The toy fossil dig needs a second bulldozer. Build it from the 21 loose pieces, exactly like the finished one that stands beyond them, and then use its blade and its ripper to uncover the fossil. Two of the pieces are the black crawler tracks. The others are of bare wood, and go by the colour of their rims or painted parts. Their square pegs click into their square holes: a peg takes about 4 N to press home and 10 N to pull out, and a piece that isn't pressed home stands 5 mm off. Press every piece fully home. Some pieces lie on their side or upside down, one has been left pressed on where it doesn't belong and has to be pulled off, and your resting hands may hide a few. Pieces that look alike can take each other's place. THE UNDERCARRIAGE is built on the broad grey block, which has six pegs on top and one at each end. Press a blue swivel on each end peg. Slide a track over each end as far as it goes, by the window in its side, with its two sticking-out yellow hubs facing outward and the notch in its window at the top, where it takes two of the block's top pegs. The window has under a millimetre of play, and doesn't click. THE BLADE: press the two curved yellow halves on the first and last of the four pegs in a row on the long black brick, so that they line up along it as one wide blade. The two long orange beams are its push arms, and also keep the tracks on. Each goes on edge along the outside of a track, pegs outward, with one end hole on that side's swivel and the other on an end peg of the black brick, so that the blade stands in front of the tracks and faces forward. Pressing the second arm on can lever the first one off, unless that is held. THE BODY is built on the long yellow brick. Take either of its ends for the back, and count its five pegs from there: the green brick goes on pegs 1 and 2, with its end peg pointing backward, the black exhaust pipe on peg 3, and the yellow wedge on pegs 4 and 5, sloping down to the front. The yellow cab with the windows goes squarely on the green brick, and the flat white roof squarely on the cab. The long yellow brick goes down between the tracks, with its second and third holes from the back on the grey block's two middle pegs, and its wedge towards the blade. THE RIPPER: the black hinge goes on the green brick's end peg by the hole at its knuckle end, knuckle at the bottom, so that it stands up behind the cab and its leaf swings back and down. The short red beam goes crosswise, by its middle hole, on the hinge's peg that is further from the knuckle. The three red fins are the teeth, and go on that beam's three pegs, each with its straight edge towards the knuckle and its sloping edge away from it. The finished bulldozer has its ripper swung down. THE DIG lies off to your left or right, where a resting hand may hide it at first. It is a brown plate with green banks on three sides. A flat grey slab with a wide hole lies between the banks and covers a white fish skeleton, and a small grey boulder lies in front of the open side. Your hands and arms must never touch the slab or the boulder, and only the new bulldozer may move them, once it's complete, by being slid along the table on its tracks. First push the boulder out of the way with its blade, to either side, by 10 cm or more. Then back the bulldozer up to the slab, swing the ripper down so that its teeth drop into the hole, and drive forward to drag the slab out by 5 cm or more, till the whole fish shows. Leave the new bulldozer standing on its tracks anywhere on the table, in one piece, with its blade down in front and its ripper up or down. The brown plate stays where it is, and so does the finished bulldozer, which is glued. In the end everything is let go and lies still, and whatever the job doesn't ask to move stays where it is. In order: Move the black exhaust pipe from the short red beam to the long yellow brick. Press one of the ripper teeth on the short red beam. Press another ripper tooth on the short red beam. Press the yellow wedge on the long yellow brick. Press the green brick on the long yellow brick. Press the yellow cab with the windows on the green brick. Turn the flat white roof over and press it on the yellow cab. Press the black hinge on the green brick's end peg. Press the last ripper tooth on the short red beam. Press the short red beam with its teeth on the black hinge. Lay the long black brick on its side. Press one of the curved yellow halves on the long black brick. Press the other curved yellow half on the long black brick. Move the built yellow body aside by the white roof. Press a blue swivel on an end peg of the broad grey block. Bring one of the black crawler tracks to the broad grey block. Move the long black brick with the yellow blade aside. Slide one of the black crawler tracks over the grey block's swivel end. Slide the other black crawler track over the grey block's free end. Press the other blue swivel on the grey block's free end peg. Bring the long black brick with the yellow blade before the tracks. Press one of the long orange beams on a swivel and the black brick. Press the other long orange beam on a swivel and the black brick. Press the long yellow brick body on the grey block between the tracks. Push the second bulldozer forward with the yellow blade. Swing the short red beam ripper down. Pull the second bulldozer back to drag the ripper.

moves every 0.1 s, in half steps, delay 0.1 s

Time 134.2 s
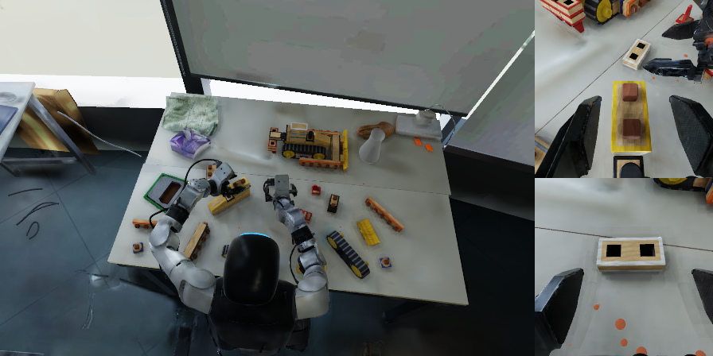C560 R511769402496553584600500505081e535744322 L477748394572552545554498416051e427720329

R485494499 L502482506508500498500
R483494499503496497500 L502482506506500498500
R483494499503496497500 L504482505505502496500
R483494499503496497500 L502482506505500496500
R485492499504496499500 L502482508507500496500
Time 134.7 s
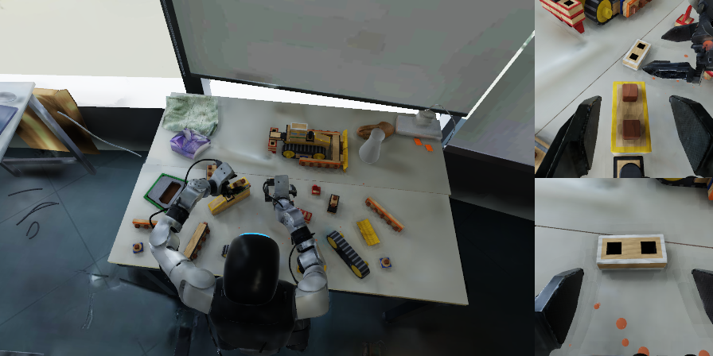C560 R511770402496554584600500505081e534744322 L477748394572552545554499416051e427720329

R483492499504494499500 L502482508508500498500
R483492499504494499500 L502482508508500498500
R483492499504494499500 L502482508506500498500
R485492499504496499500 L502482506506500498500
R485492499504496499500 L502482506506500498500
R483492499504494499500 L504484505506502498500
R483492499504494499500 L502482506507502496500
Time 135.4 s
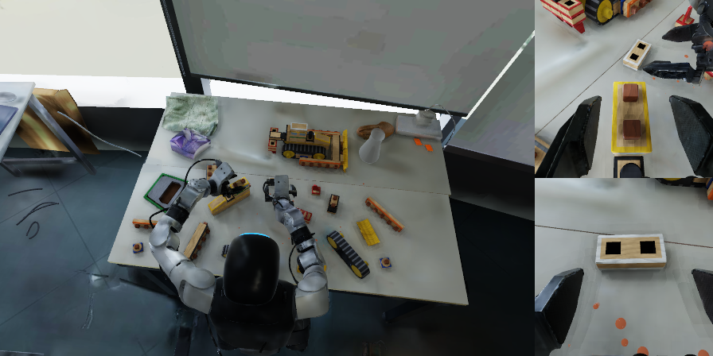C560 R511770402496554584600500504081e534744322 L477748394572552545554498416051e427720329

R477482499506492498500 L502482508508500498500
R472474498510492497500 L502482508508500498500
R472478505510492497500 L502484508506500498500
R476488512506492498500 L502484506506500498500
R480502521503494497500 L502484506506500498500
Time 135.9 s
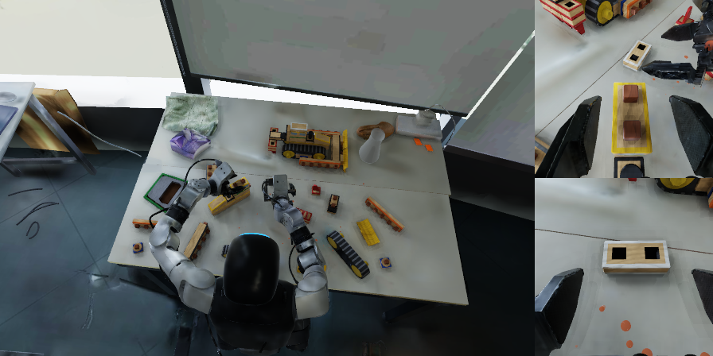C560 R510768403495552585600500506081e534743323 L477748394572552546554499416051e427720329

R481508525503494497500 L502484506506500498500
R482506516503496497500 L502484506506500498500
R484504516504496499500 L502484506506502498500
R482502516504494499500 L502484506506502498500
R483502518504494499500 L502484506506500498500
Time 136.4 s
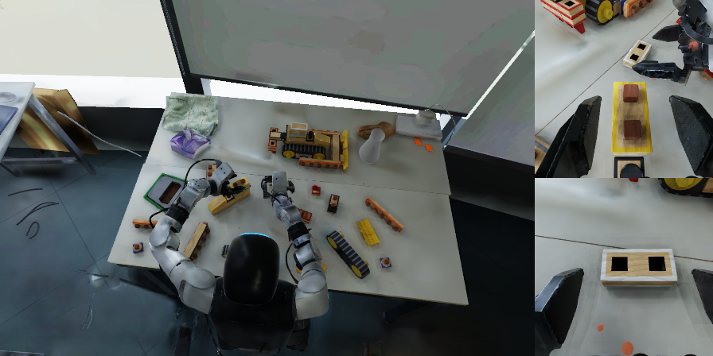C560 R509771407495552585600500506081e531741325 L477748394572552545554498416051e427720329

R486502515503494497500 L502482508508500498500
R483500514505494496500 L502482508508500498500
R484500516505494496500 L502482506508500498500
R481498512505494496500 L502482506508500498500
R484496509503494497500 L504482505505502496500
